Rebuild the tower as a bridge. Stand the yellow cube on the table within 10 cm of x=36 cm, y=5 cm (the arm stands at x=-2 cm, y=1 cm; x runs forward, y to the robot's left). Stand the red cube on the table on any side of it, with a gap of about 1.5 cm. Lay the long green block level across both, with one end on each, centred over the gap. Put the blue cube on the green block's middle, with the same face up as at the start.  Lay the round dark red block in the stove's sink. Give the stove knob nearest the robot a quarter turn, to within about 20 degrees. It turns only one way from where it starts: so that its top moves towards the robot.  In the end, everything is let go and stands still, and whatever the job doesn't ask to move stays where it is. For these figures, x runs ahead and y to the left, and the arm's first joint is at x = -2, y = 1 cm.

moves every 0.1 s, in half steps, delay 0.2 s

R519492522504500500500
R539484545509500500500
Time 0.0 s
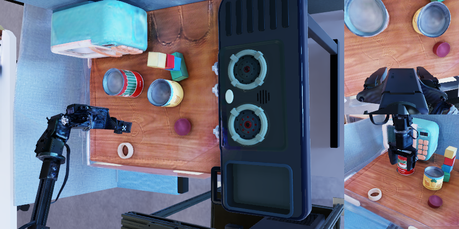C622 R361666245507600496402508516052

R533486535506502501500
R536488534504502500500
R538484547509498500500
R540482548508500502500
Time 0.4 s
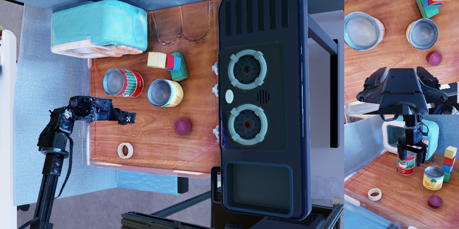C622 R366663252507600502401506515052

R545484546508502502500
R545482551508500502500
R542484547508500502500
R541484549508500502500
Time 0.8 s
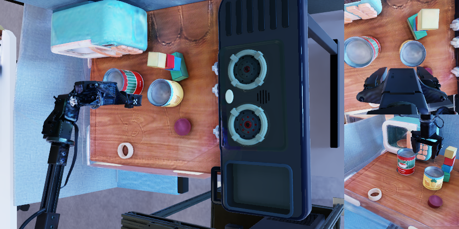C622 R373659262506599509401504514052

R543486550508500502500
R541486546508500502500
R526496524
R521500519501502503500
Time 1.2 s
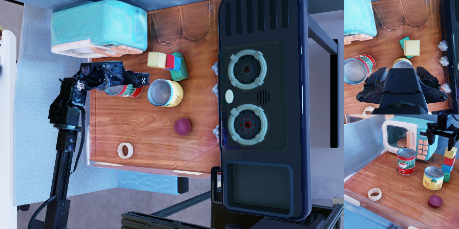C622 R381655272505598518401502513052

R518498522501500503500
R519500522502498501500
R515502518
R513502514499500502500
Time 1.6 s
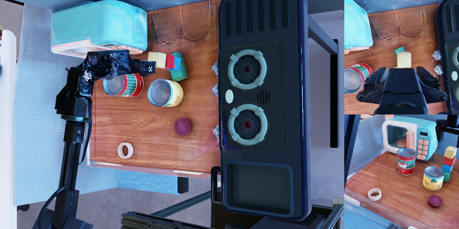C622 R386654277504598521401501513052

R505500507
R502506504
R502510504500500500500
R503512506
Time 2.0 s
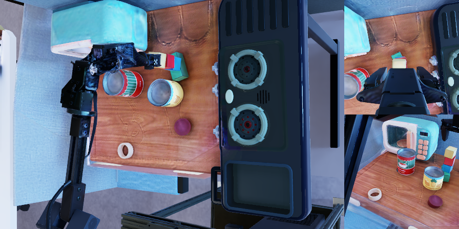C622 R388654280503597522401500513052

R503514506
R502514508
R500506504
hold
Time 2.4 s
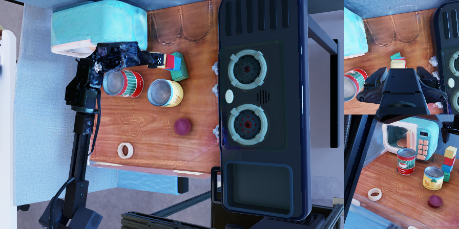C622 R389656281503598521401501513052

hold
hold
R498496503
R498498503
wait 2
